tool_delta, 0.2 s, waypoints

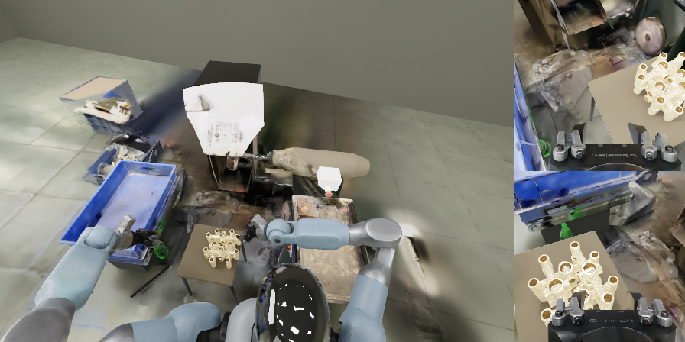R -47 988 476, -54 77 35, 54 -1 84, 59. L -401 921 416, 29 85 44, 84 0 -54, 60. Camera 1656, 3 74 67, 100 -3 0

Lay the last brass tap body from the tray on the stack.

R498503487500500499501 L500500500500500500501
